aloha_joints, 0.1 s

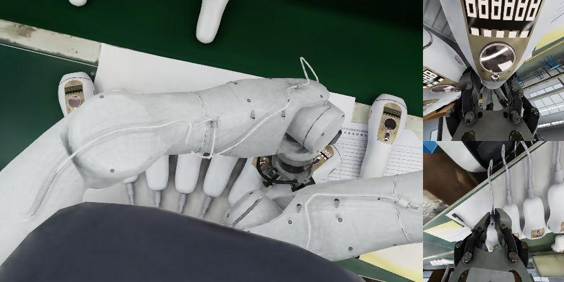R joints 9 -71 -45 -123 -49 -27 51, 196 -86 60, 1 0 -100, 53 85 1, 9. L joints 12 -110 25 -42 -36 20 -65, 278 -143 49, -38 -13 -91, -46 -83 31, 54. Camera 190 -10 974, 16 4 -99, 24 -97 0
[0.201, -1.917, 0.439, -0.737, -0.630, 0.354, -1.141, 0.45, 0.163, -1.247, -0.793, -2.146, -0.851, -0.468, 0.896, 0.07]

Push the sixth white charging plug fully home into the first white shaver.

[0.201, -1.917, 0.439, -0.737, -0.630, 0.354, -1.141, 0.33, 0.165, -1.243, -0.795, -2.143, -0.854, -0.474, 0.890, 0.00]
